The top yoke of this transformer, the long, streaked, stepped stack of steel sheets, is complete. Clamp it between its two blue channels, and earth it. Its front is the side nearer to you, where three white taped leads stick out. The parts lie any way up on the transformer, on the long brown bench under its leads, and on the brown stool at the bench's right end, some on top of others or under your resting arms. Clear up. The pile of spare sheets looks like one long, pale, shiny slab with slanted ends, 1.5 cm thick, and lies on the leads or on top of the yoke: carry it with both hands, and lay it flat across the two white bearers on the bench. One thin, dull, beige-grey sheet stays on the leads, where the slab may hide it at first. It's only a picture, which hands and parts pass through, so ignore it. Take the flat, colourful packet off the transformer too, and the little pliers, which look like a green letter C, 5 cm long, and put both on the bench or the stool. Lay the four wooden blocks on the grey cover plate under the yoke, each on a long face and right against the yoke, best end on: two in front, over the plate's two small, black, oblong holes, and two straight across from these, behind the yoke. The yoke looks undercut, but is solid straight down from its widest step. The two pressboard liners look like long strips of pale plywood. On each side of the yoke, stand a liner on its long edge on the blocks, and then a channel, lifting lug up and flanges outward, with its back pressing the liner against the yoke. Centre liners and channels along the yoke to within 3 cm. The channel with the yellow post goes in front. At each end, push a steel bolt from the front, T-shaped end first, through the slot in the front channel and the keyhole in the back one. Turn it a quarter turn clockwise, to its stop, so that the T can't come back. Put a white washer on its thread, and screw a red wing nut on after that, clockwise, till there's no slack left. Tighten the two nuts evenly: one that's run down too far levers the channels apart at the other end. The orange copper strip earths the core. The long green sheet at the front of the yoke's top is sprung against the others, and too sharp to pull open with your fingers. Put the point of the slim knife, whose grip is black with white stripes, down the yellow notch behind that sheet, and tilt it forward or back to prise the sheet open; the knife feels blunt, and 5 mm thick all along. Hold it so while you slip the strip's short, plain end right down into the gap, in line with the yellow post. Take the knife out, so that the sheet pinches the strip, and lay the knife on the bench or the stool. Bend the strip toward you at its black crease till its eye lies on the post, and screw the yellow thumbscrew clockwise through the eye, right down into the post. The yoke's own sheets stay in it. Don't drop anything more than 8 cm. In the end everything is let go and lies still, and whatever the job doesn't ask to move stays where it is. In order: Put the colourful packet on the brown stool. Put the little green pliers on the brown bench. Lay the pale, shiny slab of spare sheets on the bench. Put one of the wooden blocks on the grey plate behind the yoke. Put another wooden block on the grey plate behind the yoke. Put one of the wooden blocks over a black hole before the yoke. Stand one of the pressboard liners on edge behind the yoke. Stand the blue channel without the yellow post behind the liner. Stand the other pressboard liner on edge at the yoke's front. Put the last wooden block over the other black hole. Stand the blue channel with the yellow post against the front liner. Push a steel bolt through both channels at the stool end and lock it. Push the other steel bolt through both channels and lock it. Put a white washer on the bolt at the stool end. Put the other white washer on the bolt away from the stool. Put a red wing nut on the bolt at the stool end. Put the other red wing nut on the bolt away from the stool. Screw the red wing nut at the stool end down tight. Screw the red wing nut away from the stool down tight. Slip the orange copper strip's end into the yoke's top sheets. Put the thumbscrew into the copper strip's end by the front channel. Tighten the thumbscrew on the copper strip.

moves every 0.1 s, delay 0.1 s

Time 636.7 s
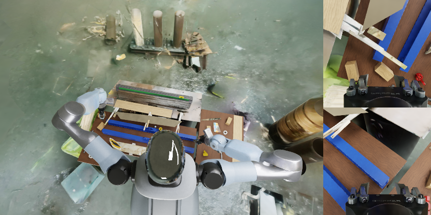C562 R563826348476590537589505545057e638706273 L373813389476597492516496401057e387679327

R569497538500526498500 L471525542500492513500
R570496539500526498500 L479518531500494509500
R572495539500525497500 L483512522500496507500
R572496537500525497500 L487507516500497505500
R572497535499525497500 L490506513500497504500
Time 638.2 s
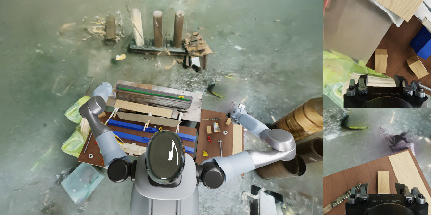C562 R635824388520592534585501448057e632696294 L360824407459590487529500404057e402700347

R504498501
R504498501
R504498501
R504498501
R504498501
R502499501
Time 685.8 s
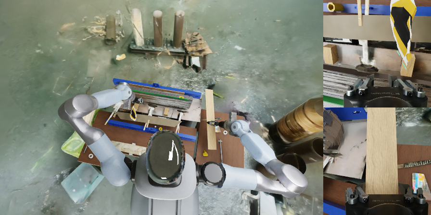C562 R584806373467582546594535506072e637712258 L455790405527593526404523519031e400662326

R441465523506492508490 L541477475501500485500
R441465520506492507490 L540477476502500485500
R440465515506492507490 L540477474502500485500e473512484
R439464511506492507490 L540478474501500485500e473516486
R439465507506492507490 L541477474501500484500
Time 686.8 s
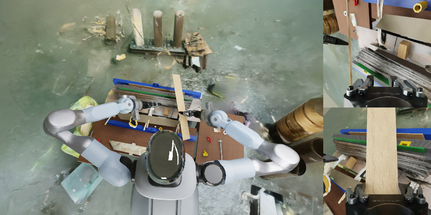C562 R528777381437563546578552536072e637710282 L492767390566565538426564520031e382669314

R484500494 L522490483500501492500
R483500495501498500490 L518492486500501494500
R489500496 L513494488499501496500
R496501498 L511496489499501496500
L511495491500501496500
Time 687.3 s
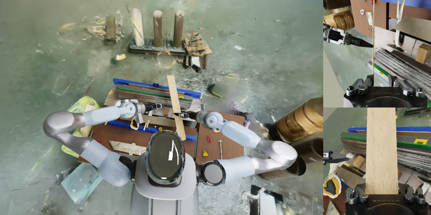C562 R521777379435561545576552539072e636710285 L500762385573556539434572521031e379674314

L510496489500501497500
L507498491
L505500493
L503501495
L503500495e497505500
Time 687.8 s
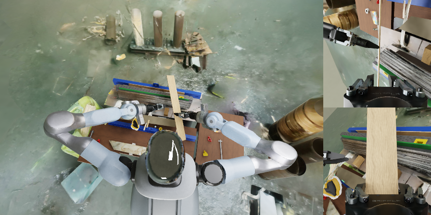C562 R521777379435561546576552539072e636710285 L502761384575553540436574522031e379675314

L502500495e497505500
L502501495
L502501494
L502501494
L502501495
L502501495
L502501495
L502501494
L502501494
L502501496
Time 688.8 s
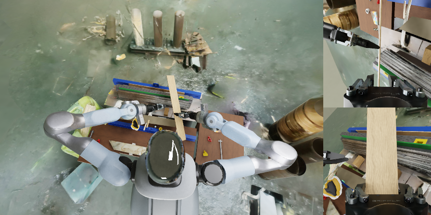C562 R521777379435561546576552539072e636710285 L503760384575553540436574522031e378676314

L502500496
L502500496
L502500497
L502501496
L501501496
L501501496
L501501496
L501501496
L501501496
L501500498
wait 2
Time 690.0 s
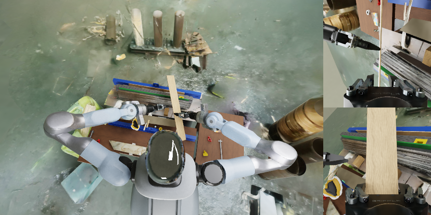C562 R521777379435561546576552539072e636710286 L503761383575553539436574522031e379676315

hold
L511507504
L521514509
L525517510
L523516510500501499500
L517511508e514509521
L512509507
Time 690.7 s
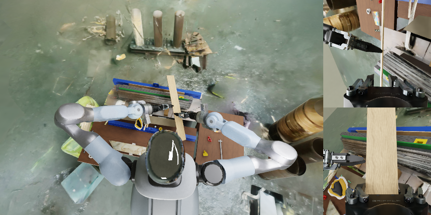C562 R521777379435561546576552539072e636710286 L512767387576553538437574522031e387676325

L506504505
L503502502
L500500501501500500469
L500499501501500500469
L500499501500500500480
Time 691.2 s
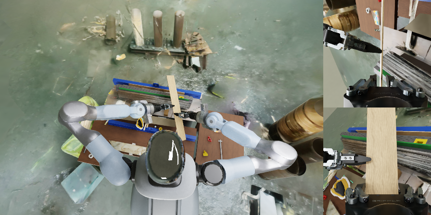C562 R521777379435561546576552539072e636710286 L514768388576553538437574523012e389678329

L501499500
hold
hold
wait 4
R500500500500500500514
R500500500500500500514
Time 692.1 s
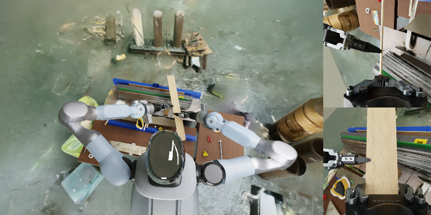C562 R521777379435561546576552539072e636710286 L514768388576553538437574522003e389678329

R500500500500500500512
hold
hold
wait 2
R508492494
R516485488
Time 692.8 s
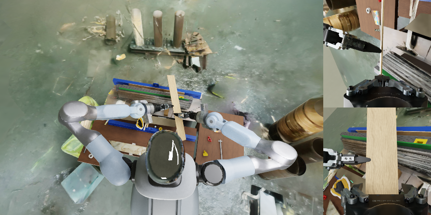C562 R521777378435561545576552539084e636710284 L515768388576553538437574523003e389677329

R521477486
R520476484
R515480488
R510485492
R504492496
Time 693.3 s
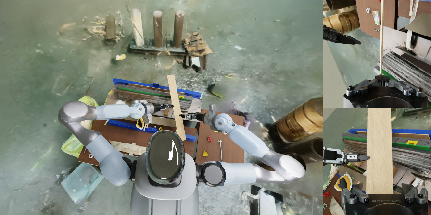C562 R531768372436561545576552539084e638711269 L515768388576553538437574523003e389677329

R501496499
R499498499
R499498499
hold
hold
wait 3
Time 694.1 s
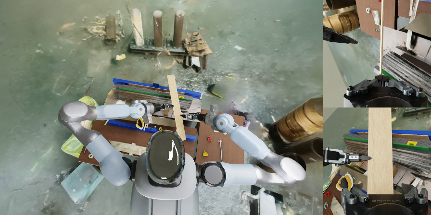C562 R531767372435561546576552539084e638711267 L515768388576553538437574523003e388677328

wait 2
L490500502499498501498
L480499505497496502498
L463498509494492503498
L451496513492490504498
L441494517489486506498e467508463
L436492520487483507498e469511464
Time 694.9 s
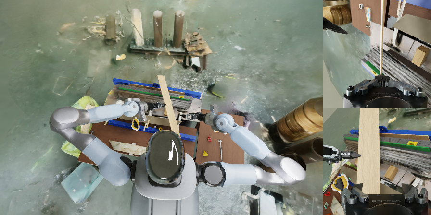C562 R531767371435561546576552539084e638711267 L498769391568562541431572506003e382676319

L447488520485480507498
L458488519483479509498
L468488517483479510498
L471488518484478511498e518481511
L476489517483478511498e523483517
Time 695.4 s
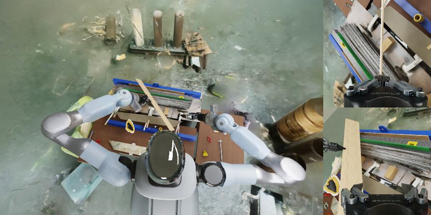C562 R531767371435561546576552539084e638711267 L473766397541583537428555457003e380673312

L480491516483478509498
L482496517483478510498
L483500517482478510498
R493507500501496499460 L489509518482478510498
R485513499502493497460 L492517519482477510498
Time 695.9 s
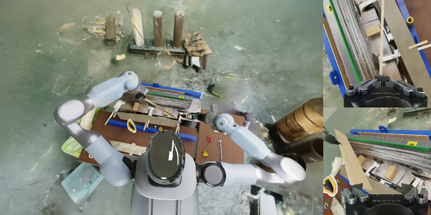C562 R531767371435561545576551540079e638711269 L463765403514598517448522418003e396665325

R474526499504488493460 L504535518483480509498e549521548
R465533498506483491471 L513549520486482508498e551535550
R455542496507479489482 L518552514488486506498
R452546497507478488491 L516544512491490504498
R449548495507477488500e475490579 L509532511495494502498
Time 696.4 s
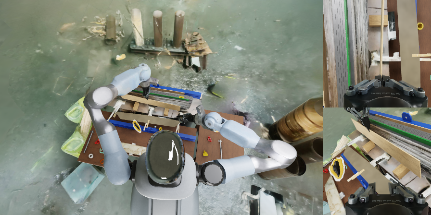C562 R514781370433566534567534566027e634709290 L467784410500600492475492403003e418675346

R451547497508477488500e467490579 L504527508498497501498
R453547498509477487500 L501520506
R453545500509478487500 L501518505
R459542498507481489500 L501512505
R465536500506483491500 L501509504
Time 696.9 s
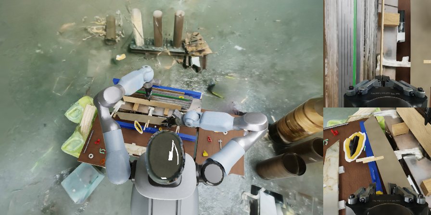C562 R488803367437575519539510592026e615707326 L469795414499599489480489403003e424683352

R477527501504489493500e463495534 L501504503
R484518501503493495500e470492525 L500502501
R490512502503494496500
R490511503502495497500
R494507502501497498500
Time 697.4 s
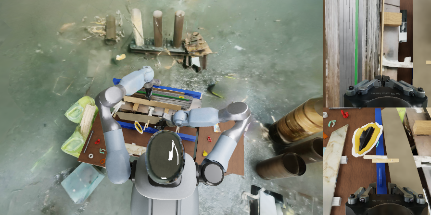C562 R478813366442580513522500598026e599706340 L469797414499599489480489403003e425685353

R499504501
R501503501
R501503501
R501502501
R500502500
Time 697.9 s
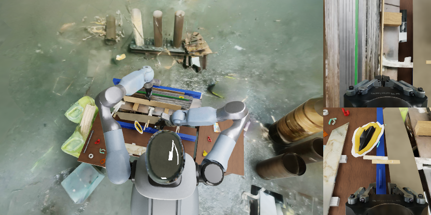C562 R477814366442581512520500598026e597706342 L469797414499599489479489403003e425685353

R500502500
R500502500
R500502500
R500502500
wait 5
R494509501 L500501500500500500514
R489517503 L500500500500500500508
R485524503 L500500500500500500505
R484525505
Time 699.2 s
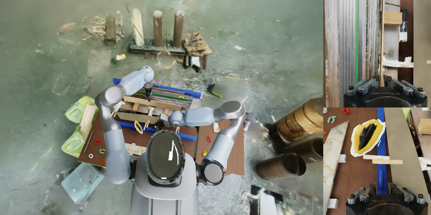C562 R474819367442581512520499598026e594709344 L469797415499599489479489403010e425685353

R486522503 L500490501
R489517503 L501480502
R493513503 L501469503
R494510503e489502505 L502465504
R497505502e492497504 L489463505501496497522
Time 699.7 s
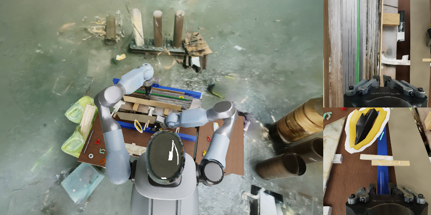C562 R468828368442581512520500598026e587716348 L468790415498599489479489403009e424682351

L476462506502492495522
R501498503500501500474 L452474507502485493516
R500499502500501500474 L441486506503481491500
R500499501500501500484 L431498502503479491500
R500498500500500500494 L433501498502479491500
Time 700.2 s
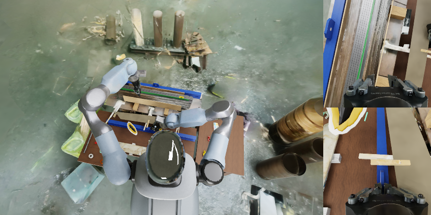C562 R467829368443581512521500598006e585715349 L448779418511599495501495400030e407678342

R500499500500500500494 L436506492502480492500
R500499500500500500494 L436510490503480493500
R500498500 L439513485503481493500e448521459
R500498500 L440515482502481494500e452524457
R500499500 L444517478502481494500
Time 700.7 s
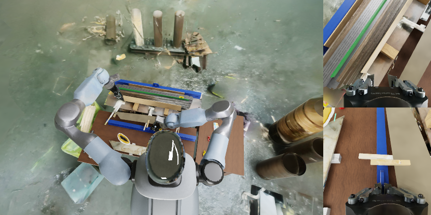C562 R467829368443581513521500598006e585715349 L414784413523597507536498407030e380685322

R500499500 L446518476503481495500
R500498500 L446520472502482496500
R500498500 L447521469502482496500
R500499500 L450521467502482497500
R500499500 L453523464501482497500
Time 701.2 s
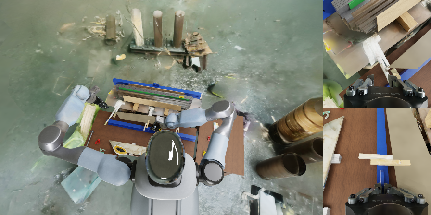C562 R467829368443581513521500598006e585715349 L385795399524595520565499424030e364698298

R500498500 L461521466501484497500
R500498500 L465520468502486498500
R500499500 L469519469502487498500
R500499500 L471519469501487498500
R500498500 L470521465501486498500
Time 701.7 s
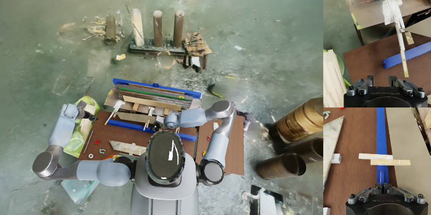C562 R467829368443581513521500598006e585715349 L364807381519594527583499444030e359716272

R500498500 L468524460502485499500e504519454
R500499500 L466529453500484500500
R500499500 L469530451499485500500
R500498500e498495501 L474527459500487500500
R500498500e498495501 L479523465500489499500
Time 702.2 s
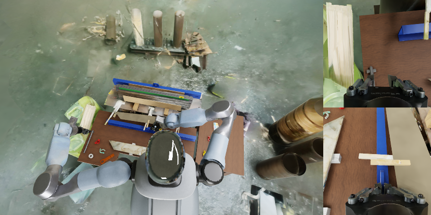C562 R467829368443581513521500598006e585715349 L347821359511594533595500468030e362725252

R500499500 L488515477500493499500e503493485
R499498501 L492510484500495499500e500486493
R500498500 L492507488500497501500
R499498500 L493506490500497500500
R500498500 L498503495e500493498
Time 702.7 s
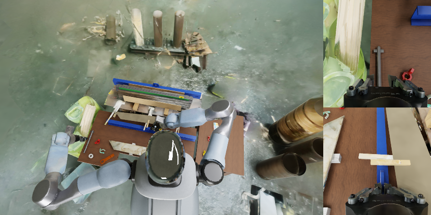C562 R467829368443581513521500598006e584715349 L341828349507594534598500479030e364724244

R500498500 Le499492501
R500499500
R500498501 L501498502
R500498500 L501498502
R500498500 L501498502
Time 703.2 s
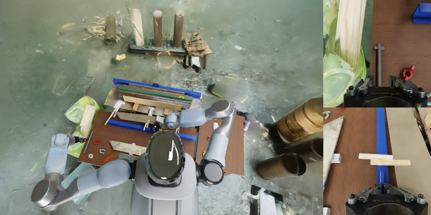C562 R467829368443581513521500598006e584715349 L340829347507594534598500480030e364722244

R500498501 L501499501
R500499501
R500498501
R500498500
R500498500
R500498500
R500498501
R500499501
R499499501
R499499500
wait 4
R498496495 L501510504
R497493490 L501519508
R494493479 L500528509
R491494472 L498531509e492486532
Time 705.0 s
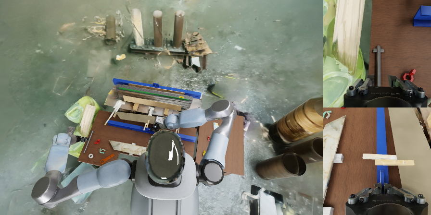C562 R467828365443581513521499598006e584714349 L341833350508594534598499480030e363722248

R489495466 L498527506499499501500e492483532
R489497464 L496524500498499502500
R489490465 L497519497
R489483466 L497514499
R489470473 L497507501
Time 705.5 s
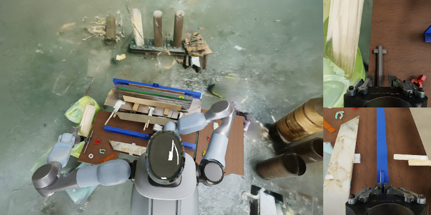C562 R465826350444582513522499598006e584715349 L342844354507594535598499481030e360718260

R491461479 L497503500
R493451491 L497501499500500500470
R497447498 L498500500500500500470e499495505
R498444504e506453493 L498500499500500501480e499495505
R498445504e503449491 L498501499499500501491
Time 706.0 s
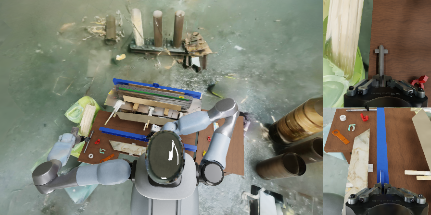C562 R463807343444582512521501598006e586706347 L341845354507594534598499481011e359717262

R497455504 L499501499500500500490
R498466502 L499500500500500500490
R499476502e499472492 L498501499
R498480502e496470492 L498501498
R499488502 L498501498
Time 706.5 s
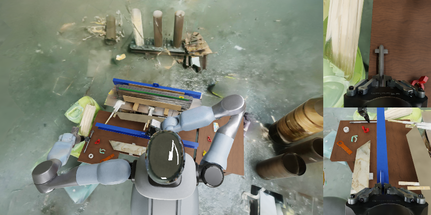C562 R463790344443581512521500598006e587689344 L342845354507594534598499481011e359716263

R499495501 L498501499
R499498500 L498501499
R499498501 L498501498
R498497501 L498501498
R498497501 L498501498
R498497501 L498501499
R498497501 L498501499
R498497501 L498501498
R499498501 L498501498
L498501499
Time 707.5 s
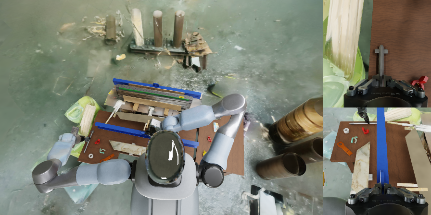C562 R462788344443581512521500598006e587685343 L341845354507594534598499481011e359716263

L498500499
L498501498
L498501499
L498500499
L498500499
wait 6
R501499511
R503498521
R508498544
R511498557e499485495
R513497567e494483496
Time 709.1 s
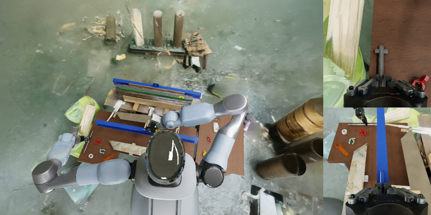C562 R463787353442581510519501598006e588685342 L341845354507594534598499481011e359716263

R512496569
R512497569
R512497569
R513498568e484498507
R512498568e481500509
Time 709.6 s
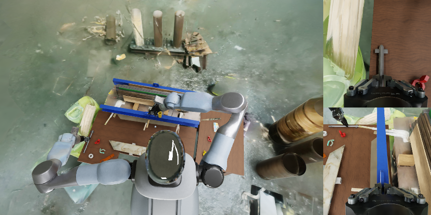C562 R467785384442581511519501598006e584682342 L341845354507594534598499481011e359716263

R511503559
R509508549
R506519525
R502523512
R501520506
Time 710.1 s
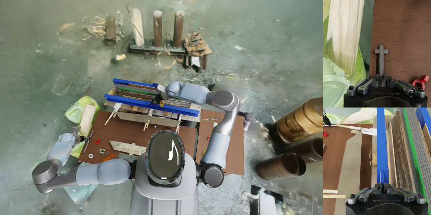C562 R471789405443581513521499598006e578685346 L341845354507594534598499481011e359716263

R501514506
R502506510
R502503510
R502502510e500509502
R502502510e501510502
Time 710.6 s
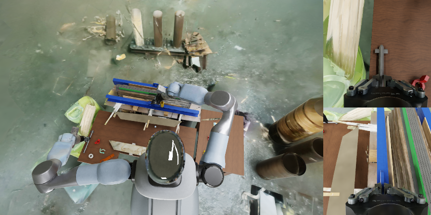C562 R471794408443581512520500598006e576689348 L341845354507594534598499481011e359716263

R501501507
R502501506
R502501505
R502501504
R502501504
R502501504
R502501504
R502501504
R502501504501501499514 L500489500
R502501504501501499510 L500477500
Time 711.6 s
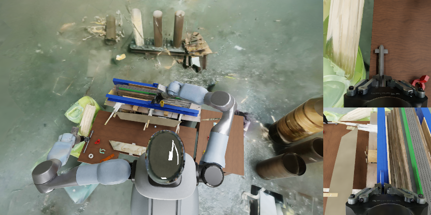C562 R471794409442581511520501598006e576691349 L341844354507594534598500481011e359716262

R502501504501500500508 L516467501501500496490
L530463500501500493490
R505497498 L548465495501500489490e504491475
R508492495 L560467493502501486490e504484479
R512485494 L566470487500502485490
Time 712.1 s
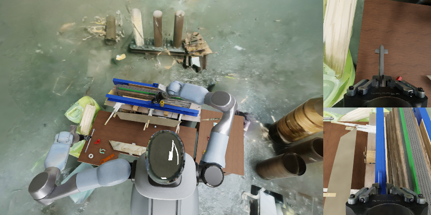C562 R472793410442580513520499598015e578690348 L353829352517592535598489483011e362716249

R513482494 L565471485500501484490
R513474494 L566469488501501484490e505483484
R511467494 L565469488500501484490e504476489
R512458490497503504518 L564471486499501485490
R515455484495505508518 L564472484500501485490
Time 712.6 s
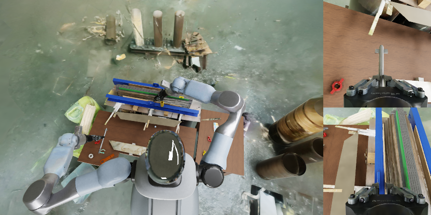C562 R478779408441580513521500598018e585683342 L385814346542584535591462482011e365708241

R521455478493507511513 L566470486500501485490e505478492
R520454473492507514500 L567469487500501484490e504471498
R524458468490509517500e546496459 L565472484500501485490
R527463465489510519500e547502454 L564472483500501485490
R529476462489510520500 L566470485500501484490e503478503
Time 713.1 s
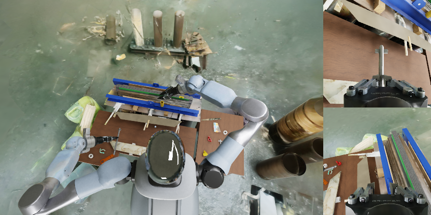C562 R489755399425565513533520592032e606680326 L416799341562569537577439482011e367700236

R529485461489510520500 L567470486500501483490e501474510
R529496460488511520500 L568476485498502484490
R528500461487511521500 L570476490499501484490
R527505460487510521500 L572479496500501483490e489503529
R527504461488510521500 L573481500500501482490e485509542
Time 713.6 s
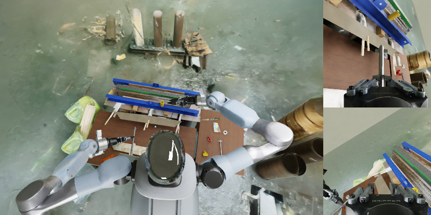C562 R506747383409537520538549578032e629693300 L448786338579548538558420482011e366696242

R527504462487511522500 L572488503499502483490
R528503463487511522500 L571489507499501483490
R527504462487510522500 L571491510499501482490
R527502463488511522500 L571491511499501482490
R528502464488511522500 L569493511499501483490
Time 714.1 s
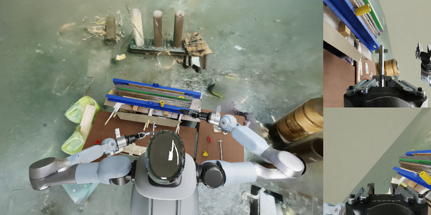C562 R523747367406507535528576558032e637710268 L483779345590522539531407480011e360709270

R528501464488511522500 L568494511499501484490
R528502465487511522500 L568494511499501484490
R528502465488511522500 L568494512499501483490e534567557
R528504466488511522500 L567494513500501483490e541571545
R529507466488511522500 L566493516500500483490
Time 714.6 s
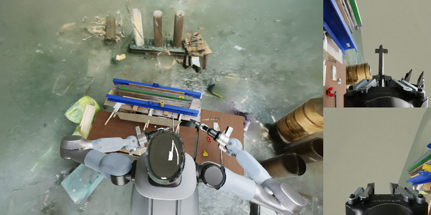C562 R540746351418483554506592538032e631720235 L517776353592495538503402480011e370737306

R529515466488511523500 L565493516500500483490
R530522467488511523500 L565493517500499484490
R529536470488510521500 L556496515500499486490e556554512
R528545472488510519500 L548495513500500488490e551546503
R524550477490509515500e491517492 L532498511499499492490
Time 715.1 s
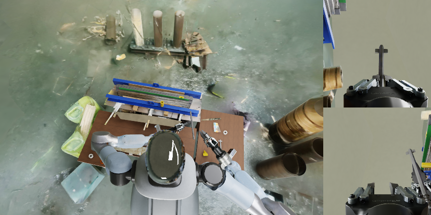C562 R555756336439468573475595521032e621720217 L547772361588470537476405479011e395765321

R520550481492507513500e489526491 L522498507500499494490
R515541486494505510500 L515498505500500496490
R512534489495504508500 L515498504500500496490
R507522492497503506500 L508496502
R505516494498502504500 L504498500
